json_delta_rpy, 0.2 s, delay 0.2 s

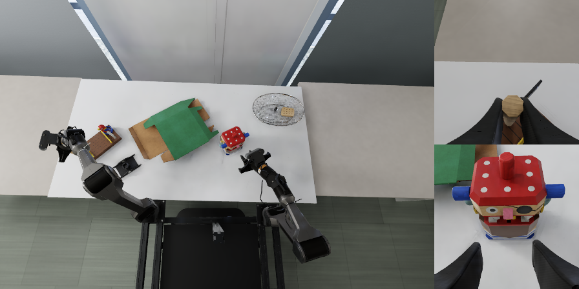R 268 -164 173, 64 41 -65, 52 -85 -2, 45. L 267 710 194, -1 70 -71, 100 2 1, 17. Camera 0 0 1108, 32 -2 -95, 3 -100 3

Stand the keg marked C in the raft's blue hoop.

{"left": {"position": {"x": 9.7, "y": 10.7, "z": 0.0}, "rotation": {"roll": 0.2, "pitch": 0.3, "yaw": -8.1}, "grip": 0.00}}
